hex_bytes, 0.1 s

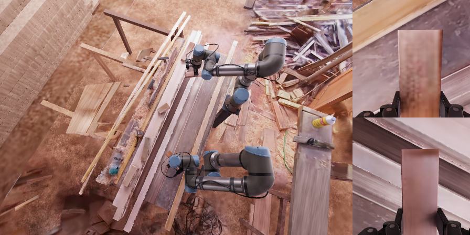R 167 1255 765, 0 100 0, -9 0 100, 45. L -12 1312 10, 0 100 0, -76 0 -65, 49. Camera 1412, 0 96 27, 100 0 0

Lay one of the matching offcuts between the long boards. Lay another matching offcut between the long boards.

72D7F68287FF803956F2085E93A8007FE7FF740E7E
